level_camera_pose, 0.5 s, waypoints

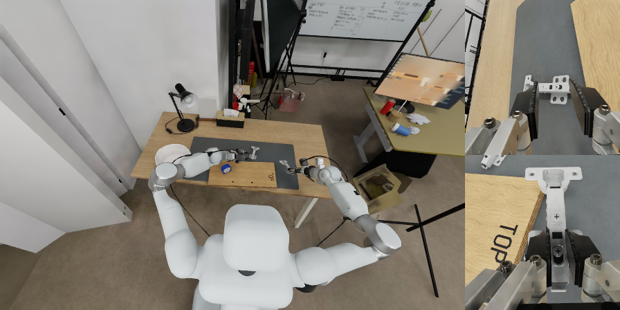R 396 1062 722, -42 71 56, 91 30 30, 16. L 126 1053 826, 72 53 45, -2 67 -75, 27. Camera 1162, 2 79 62, 100 -2 0
R599766431458571556591530530016 L531763456572553545498567425027

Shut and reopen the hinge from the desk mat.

R599765431457571556590531530000 L560762447585537537479588458026
